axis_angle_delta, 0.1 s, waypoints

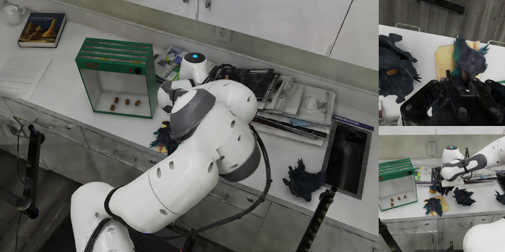R 573 112 138, -7 6 -100, -23 97 7, 28. Camera -135 -285 1227, 52 28 -80, 47 -88 0

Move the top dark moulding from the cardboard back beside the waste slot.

position: -0.7 -0.8 1.2; rotation: -0.76 0.34 0.56 1.6; gripper: 0.0
